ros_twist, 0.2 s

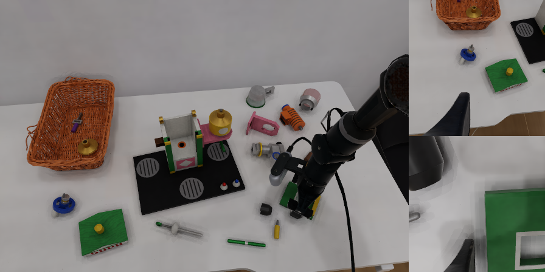R 297 -283 15, -1 1 -100, 81 -58 -1, 89. L 91 283 357, 77 -10 -63, -10 -99 2, 100. Camera 8 -5 695, 60 -7 -80, -11 -99 0

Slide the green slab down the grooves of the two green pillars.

right_twist: {linear: {x: 0.000, y: 0.000, z: -0.008}, angular: {x: 0.00, y: 0.00, z: 0.00}}
right_gripper: {position: 0.088}
left_twist: {linear: {x: 0.000, y: 0.000, z: 0.000}, angular: {x: 0.00, y: 0.00, z: 0.00}}
left_gripper: {position: 0.100}
